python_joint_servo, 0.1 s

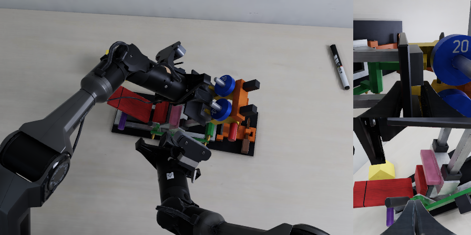R joints 69 109 -57 87 -45 -6, 306 41 133, 86 21 -47, -15 -77 -62, 0. L joints -23 121 -97 -55 59 4, 397 -34 169, 3 -76 -65, -5 -65 76, 19. Camera -1 -14 951, 40 4 -91, 10 -99 0
right.servo_j([1.201, 1.904, -0.995, 1.512, -0.788, -0.110])
right.gripper.move(0.000)
left.servo_j([-0.403, 2.116, -1.690, -0.962, 1.031, 0.073])
left.gripper.move(0.019)

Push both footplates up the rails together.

right.servo_j([1.151, 1.965, -1.045, 1.458, -0.754, -0.087])
left.servo_j([-0.386, 2.111, -1.652, -0.978, 1.025, 0.113])
